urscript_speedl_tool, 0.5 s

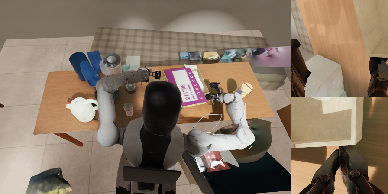R 550 1182 616, -40 79 46, 91 33 24, 0. L 50 1143 801, 24 81 54, -9 57 -82, 88. Camera 1203, 2 89 46, 100 -2 0

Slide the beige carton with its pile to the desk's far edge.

speedl(in_tool([0.000, -0.001, 0.000, 0.00, 0.00, 0.00]), a=5) # right
rq_move(254) # right
speedl(in_tool([-0.005, 0.009, -0.010, 0.02, 0.00, -0.04]), a=5) # left
rq_move(55) # left
